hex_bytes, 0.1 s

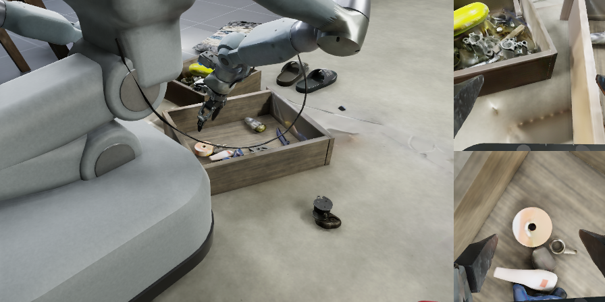R -70 650 1049, -31 94 18, 51 0 86, 81. L -223 551 1266, 72 57 40, 49 -1 -87, 101. Camera 775, 0 59 81, 100 0 0

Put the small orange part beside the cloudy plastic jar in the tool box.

81E7F780A7FE7FC7F3348800800800800800800000
